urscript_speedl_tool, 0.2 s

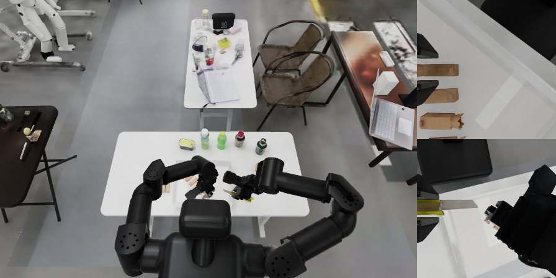R 137 1129 407, -33 94 13, 28 -3 96, 23. L -5 1331 480, 0 100 1, -62 -1 78, 29. Camera 1378, 0 84 54, 100 0 0

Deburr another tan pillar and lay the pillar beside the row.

speedl(in_tool([0.000, 0.000, 0.000, 0.00, 0.00, 0.00]), a=5) # right
rq_move(255) # right
speedl(in_tool([-0.006, 0.002, 0.061, 0.00, 0.00, 0.00]), a=5) # left
rq_move(185) # left
